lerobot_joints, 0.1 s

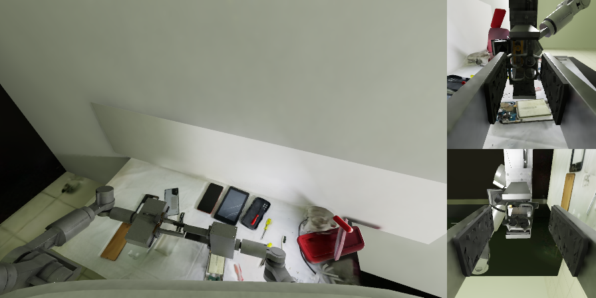R joints 111 -103 -94 -36 93 66 -34, 406 124 162, 23 97 0, -1 0 -100, 48. L joints -114 -83 113 -40 -106 92 120, 412 148 166, -23 -97 0, -97 23 -1, 27. Torso joints 57. Base. Camera 59 -2 904, 73 1 -69, 2 -100 1
{"right_j1.pos": 110.9, "right_j2.pos": -103.4, "right_j3.pos": -94.2, "right_j4.pos": -36.0, "right_j5.pos": 92.9, "right_j6.pos": 65.8, "right_j7.pos": -34.2, "right_grip.pos": 51, "left_j1.pos": -113.6, "left_j2.pos": -83.1, "left_j3.pos": 113.2, "left_j4.pos": -40.0, "left_j5.pos": -105.8, "left_j6.pos": 92.3, "left_j7.pos": 119.8, "left_grip.pos": 29, "t1.pos": 56.9, "forward.pos": 0.0, "left.pos": 0.0, "turn_left.pos": 0.0}

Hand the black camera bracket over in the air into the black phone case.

{"right_j1.pos": 111.8, "right_j2.pos": -103.1, "right_j3.pos": -98.3, "right_j4.pos": -35.2, "right_j5.pos": 96.6, "right_j6.pos": 63.9, "right_j7.pos": -34.7, "right_grip.pos": 7, "left_j1.pos": -113.6, "left_j2.pos": -83.1, "left_j3.pos": 113.2, "left_j4.pos": -40.0, "left_j5.pos": -106.0, "left_j6.pos": 92.3, "left_j7.pos": 119.8, "left_grip.pos": 1, "t1.pos": 56.9, "forward.pos": -0.1, "left.pos": 0.0, "turn_left.pos": 0.0}
